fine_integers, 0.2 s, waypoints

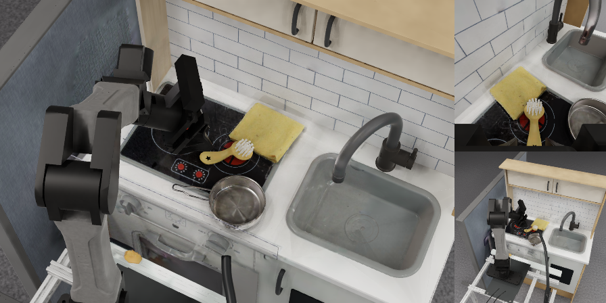R 374 14 66, 50 -67 -55, -80 -60 -1, 38. Camera -288 -357 1234, 48 23 -85, 44 -90 0
37412,1371,6578,21875,-11033,11849,3771

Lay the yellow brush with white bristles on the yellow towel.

36936,1254,6045,21736,-10853,11606,3784
